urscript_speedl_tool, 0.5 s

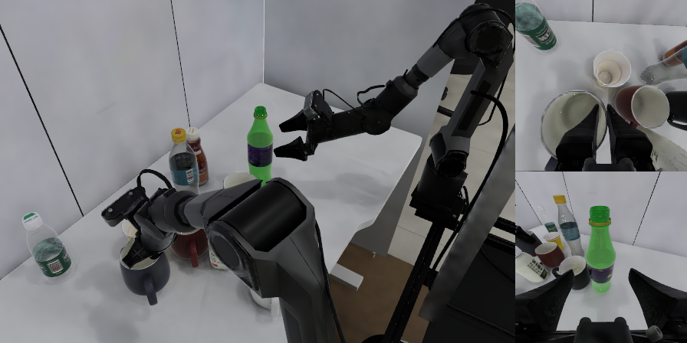R 59 588 769, -90 40 15, 17 0 99, 91. L -205 654 507, -26 88 39, 64 -14 75, 13. Camera 754, 0 67 74, 100 0 0

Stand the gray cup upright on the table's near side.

speedl(in_tool([0.000, 0.000, 0.000, 0.00, 0.00, 0.00]), a=5) # right
rq_move(22) # right
speedl(in_tool([0.001, -0.001, -0.001, 0.00, 0.01, 0.00]), a=5) # left
rq_move(255) # left
